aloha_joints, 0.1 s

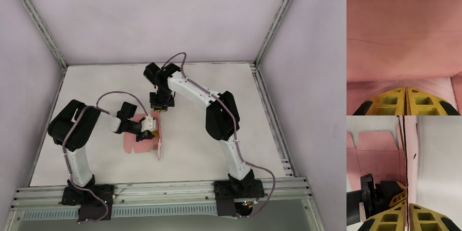R joints 42 125 116 -73 -8 39, 329 16 131, 1 20 -98, 5 -98 -20, 1. L joints -26 109 43 8 47 49, 269 37 16, -1 -81 -59, -100 0 1, 0. Camera -179 -23 900, 53 -3 -85, -4 -100 1
[-0.456, 1.907, 0.751, 0.132, 0.814, 0.864, 0.00, 0.725, 2.177, 2.029, -1.273, -0.142, 0.672, 0.01]

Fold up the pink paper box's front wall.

[-0.466, 1.908, 0.756, 0.113, 0.777, 0.863, 0.00, 0.734, 2.238, 2.131, -1.367, -0.083, 0.719, 0.00]
